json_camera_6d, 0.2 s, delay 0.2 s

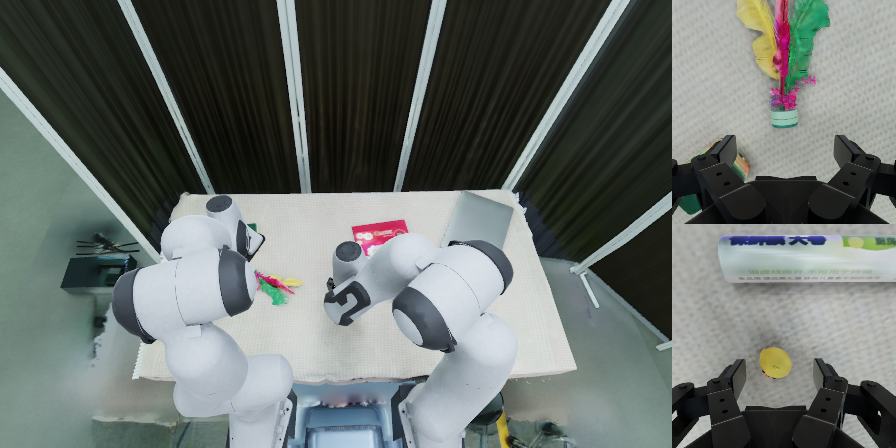R 38 251 1241, 2 55 83, 92 33 -23, 60. L -306 125 1250, 1 55 83, -45 75 -49, 85. Camera 1227, -1 -55 -84
{"right": {"position": [0.038, 0.251, 1.241], "rotation": [0.400, -0.768, 0.499, 0.916, 0.326, -0.233], "gripper": 0.060}, "left": {"position": [-0.306, 0.125, 1.250], "rotation": [0.891, 0.374, -0.258, -0.454, 0.746, -0.487], "gripper": 0.085}}

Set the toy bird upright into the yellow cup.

{"right": {"position": [0.036, 0.257, 1.252], "rotation": [0.400, -0.769, 0.500, 0.917, 0.328, -0.229], "gripper": 0.060}, "left": {"position": [-0.306, 0.125, 1.250], "rotation": [0.892, 0.372, -0.258, -0.453, 0.747, -0.487], "gripper": 0.085}}
